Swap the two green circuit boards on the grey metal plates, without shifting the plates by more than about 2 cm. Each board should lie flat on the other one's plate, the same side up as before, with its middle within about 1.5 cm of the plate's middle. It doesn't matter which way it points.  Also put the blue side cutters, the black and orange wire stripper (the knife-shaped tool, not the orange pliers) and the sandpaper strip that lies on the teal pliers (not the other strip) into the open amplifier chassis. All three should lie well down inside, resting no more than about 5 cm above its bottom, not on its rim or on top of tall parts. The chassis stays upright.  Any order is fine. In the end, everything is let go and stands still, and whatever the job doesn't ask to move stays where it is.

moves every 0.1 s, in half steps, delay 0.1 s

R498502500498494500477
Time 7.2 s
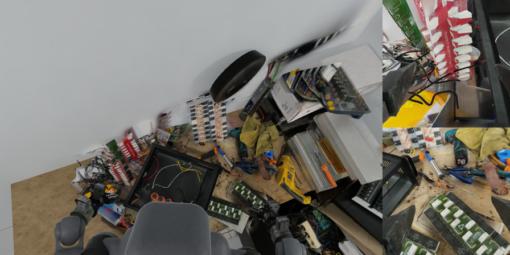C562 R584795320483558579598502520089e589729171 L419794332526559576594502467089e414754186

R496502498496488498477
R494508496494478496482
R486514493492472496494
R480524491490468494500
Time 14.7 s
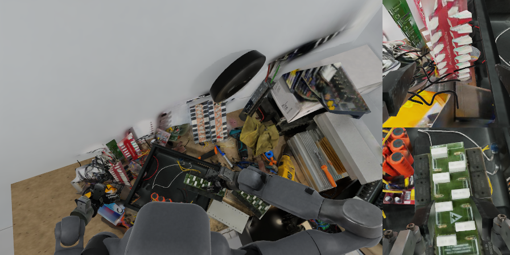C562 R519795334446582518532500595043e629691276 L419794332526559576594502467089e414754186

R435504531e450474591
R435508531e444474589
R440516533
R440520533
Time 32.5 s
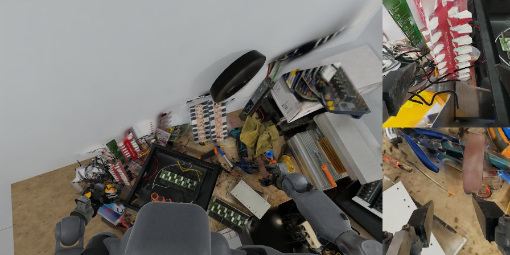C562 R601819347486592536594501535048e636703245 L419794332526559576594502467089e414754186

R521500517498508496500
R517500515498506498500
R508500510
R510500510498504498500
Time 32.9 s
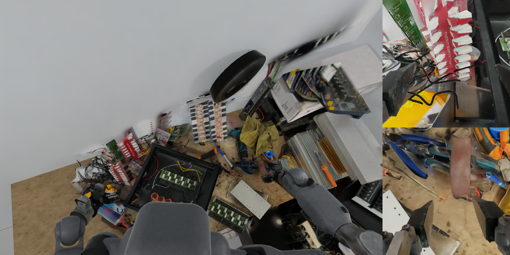C562 R606819351489593534596501529048e636699250 L419794332526559576594502467089e414754186

R508500508498506498500
R510500510
R510500510498506500500e495474526
R510500510498506500500e493468530
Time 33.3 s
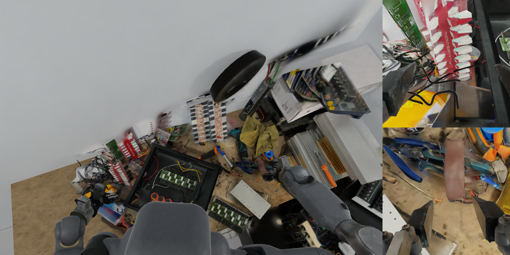C562 R607819352490594533597501525048e635698253 L419794332526559576594502467089e414754186

R512496507
R506498504
hold
hold
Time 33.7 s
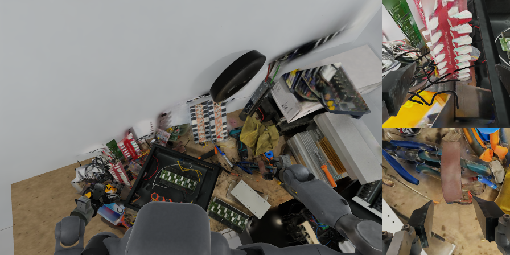C562 R608819353491594533597501524048e635694257 L419794332526559576594502467089e414754186

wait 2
R500516506
R499532514500502500500
R499550514
R497558516498502498500
R497552512e478490573
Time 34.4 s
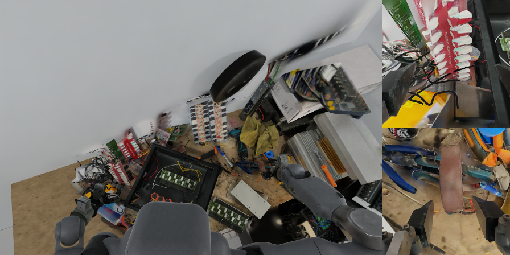C562 R607825357491594534597501522048e633692266 L419794332526559576594502467089e414754186

R496544506e481494559
R502528502
R502518496
R500508498500500500460
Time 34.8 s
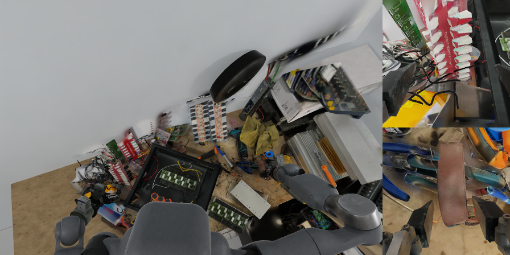C562 R607831359492594533598500522048e630691275 L419794332526559576594502467089e414754186

R498504500500500500460
R498502500500500500461
R498500500500500500474
R500500498500500500474
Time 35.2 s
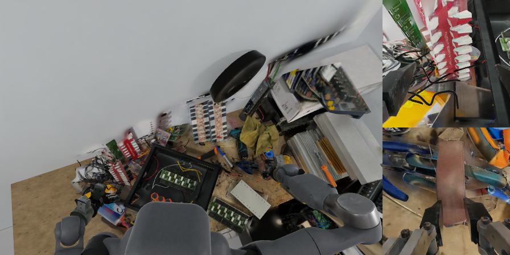C562 R607832359492594533598500522027e629692276 L419794332526559576594502467089e414754186

R498500498500500500474
R498488498
R498474498
R500456502
R498448502
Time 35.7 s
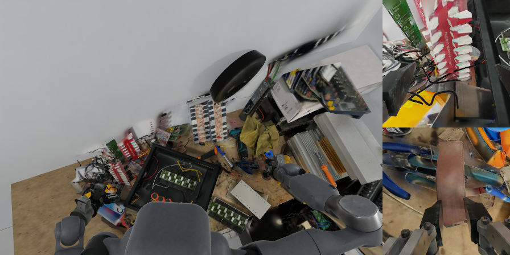C562 R607829359493594533598500522027e630691274 L419794332526559576594502467089e414754186

R498454504e501474480
R496464504e498472492
R498482500
R498492500
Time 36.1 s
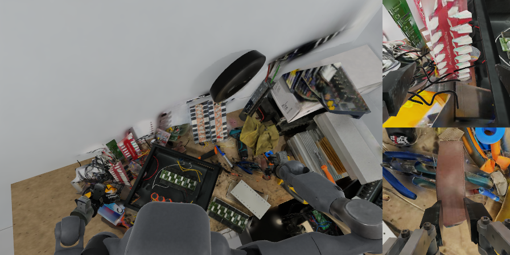C562 R607821359493594533598500522027e631687270 L419794332526559576594502467089e414754186

hold
hold
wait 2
R480492495500492500490
R462482494500486500490
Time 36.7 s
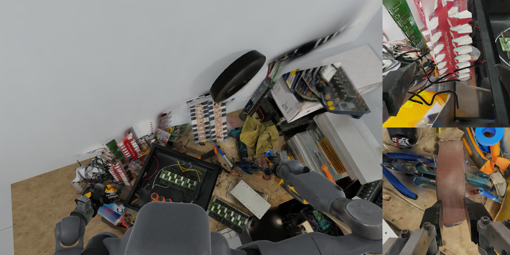C562 R607821359492594533597500523027e630686270 L419794332526559576594502467089e414754186

R442472493500484502490
R436468495500482502490e487464515
R432466493500478500490e481454523
R438466493500478498490
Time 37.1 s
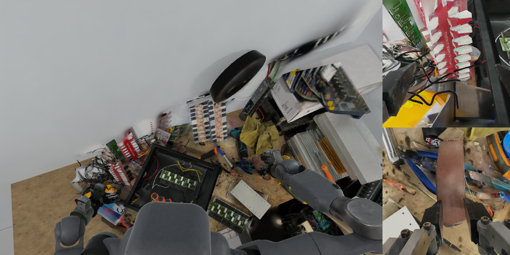C562 R596816358488594532594501534027e629682270 L419794332526559576594502467089e414754186

R435468491500478500490
R433468491500478500490
R432468493500480500490e473454527
R430468493502480500490e465448532
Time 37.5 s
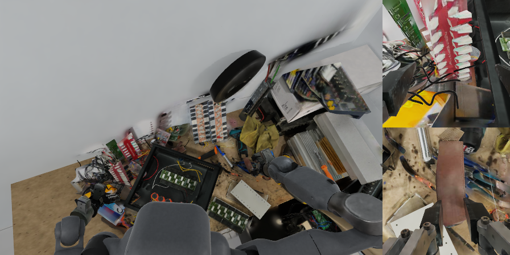C562 R583810356483594530588501547027e626676273 L419794332526559576594502467089e414754186

R435472489500478500490
R433476485500478500490
R433476491500480500490
R427478489500480500490e464462534
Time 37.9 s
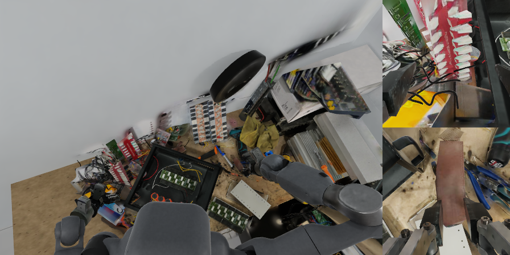C562 R572805354480594527581501558027e622669278 L419794332526559576594502467089e414754186

R427480489502480500490e460462538
R429484485500480498490
R429488485500482500490
R427490487500480500490
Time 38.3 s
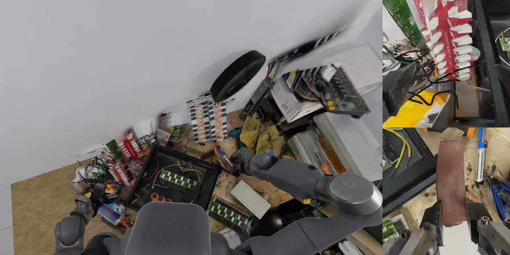C562 R556801352476594525572500569027e615663285 L419794332526559576594502467089e414754186

R427494483500482500490
R425494484500482500490e458482540
R423496480498482500490e456482540
R427498481498482500490
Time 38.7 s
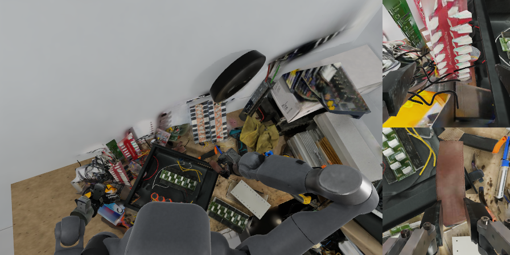C562 R544799350473594522564500576027e609660290 L419794332526559576594502467089e414754186

R427500481500482500490
R427502481500482500490
R425506476500480500490
R427512476500480502490
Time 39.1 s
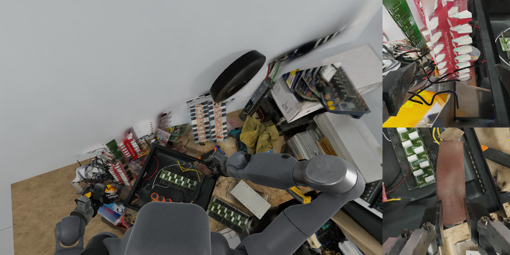C562 R529799346471594518553500585027e601659298 L419794332526559576594502467089e414754186

R430520469498482502490
R434526469498482500490e454512546
R440536465498482500490
R446544463500482500490
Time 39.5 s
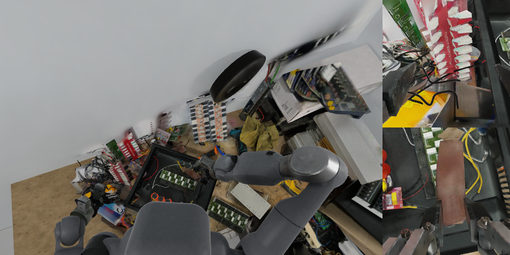C562 R517802342469594515544500590027e594660305 L419794332526559576594502467089e414754186

R458552460500484500490
R464556458498484500490
R470560457496486500490
R474562461498488500490
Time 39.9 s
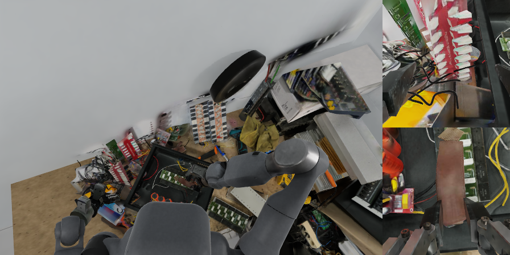C562 R508812334467594511532500595027e586667315 L419794332526559576594502467089e414754186

R476562463498488500490
R480558463498488500490e485558531
R489542475498494500490e497546518
R489534481498498500490
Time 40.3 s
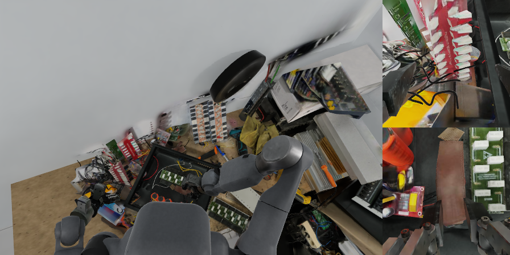C562 R504822329467594509524500597027e582676321 L419794332526559576594502467089e414754186

R490532490500496500490
R489532488
R494526490e506534508
R498522494e512532503
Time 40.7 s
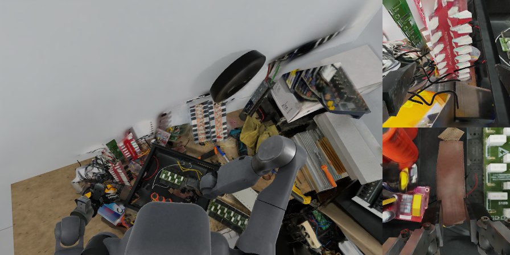C562 R503829326467594507522500598027e580682324 L419794332526559576594502467089e414754186

R496518498
R496516500
R496514498
R496514498
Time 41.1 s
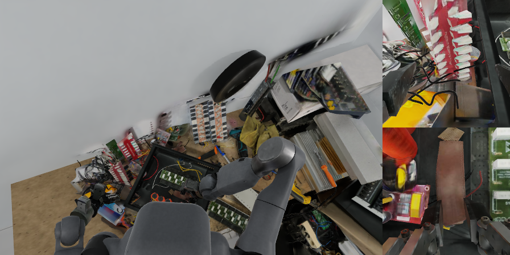C562 R502832325467594507522500597027e581686325 L419794332526559576594502467089e414754186

R498514498
R500510500e510518500
R500506498500498500514e512514497
R496502500500500502513
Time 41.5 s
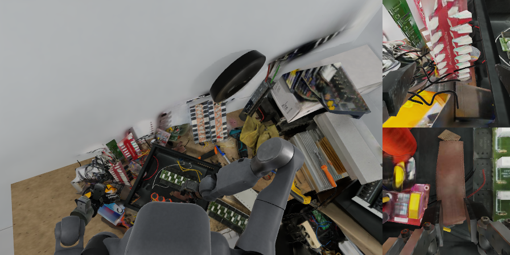C562 R502834325467594507522500598027e581689325 L419794332526559576594502467089e414754186

R496502500500500502512
R498502500500500502505
hold
hold
